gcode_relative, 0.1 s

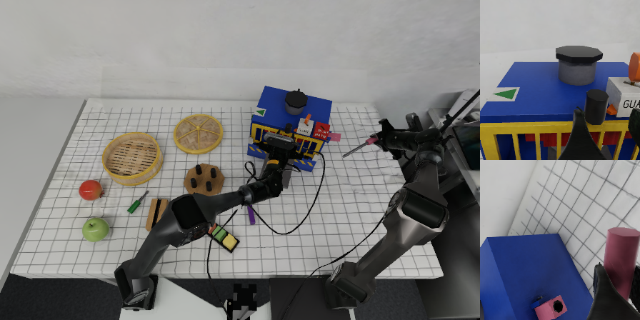R 460 -479 198, 65 15 -75, -62 -48 -63, 20. L 444 -150 229, 94 -32 -8, -32 -95 0, 41. Camera -104 22 910, 55 -2 -84, 0 -100 2

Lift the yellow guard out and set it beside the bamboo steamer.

T1 G91 G1 X0.0 Y0.0 Z0.0 A0.0 B0.0 C0.0 S0.0
T2 G91 G1 X-0.1 Y-0.3 Z0.4 A-0.3 B0.1 C0.0 S39.7
